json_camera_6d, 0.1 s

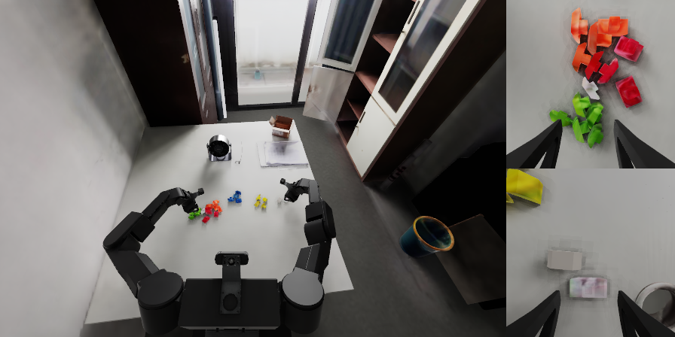R 208 166 1303, -36 44 83, 49 -67 56, 53. L -321 212 1206, 29 47 83, 48 68 -55, 49. Camera 1158, 1 -63 -77
{"right": {"position": [0.208, 0.166, 1.303], "rotation": [-0.796, -0.604, -0.027, 0.487, -0.666, 0.564], "gripper": 0.053}, "left": {"position": [-0.321, 0.212, 1.206], "rotation": [0.825, -0.564, 0.027, 0.483, 0.680, -0.551], "gripper": 0.049}}

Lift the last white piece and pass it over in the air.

{"right": {"position": [0.217, 0.163, 1.294], "rotation": [-0.788, -0.614, -0.032, 0.496, -0.665, 0.558], "gripper": 0.054}, "left": {"position": [-0.321, 0.213, 1.206], "rotation": [0.825, -0.565, 0.027, 0.484, 0.680, -0.551], "gripper": 0.050}}
